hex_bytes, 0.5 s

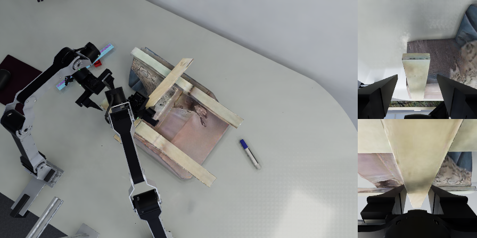R -116 1081 399, 39 76 52, -80 -1 60, 38. L -274 1093 419, 42 85 -33, 61 0 79, 73. Camera 1290, -1 95 30, 100 1 0

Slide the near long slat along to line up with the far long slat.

800800800800800800C0D7F18039C68048038089D9
